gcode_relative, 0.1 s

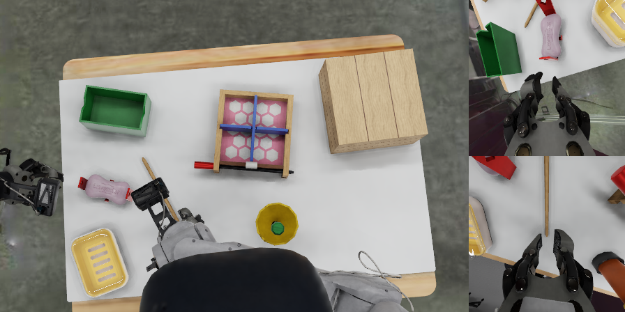R 270 101 43, 27 13 -95, 44 -90 1, 22. L 381 353 72, 16 -62 -77, -86 29 -42, 17. Camera 186 -9 1345, 17 -1 -99, -8 -100 0

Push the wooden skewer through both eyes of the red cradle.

T1 G91 G1 X-0.3 Y0.2 Z0.0 A0.0 B0.0 C0.0 S21.7
T2 G91 G1 X0.0 Y0.0 Z0.0 A0.0 B0.0 C0.0 S16.0
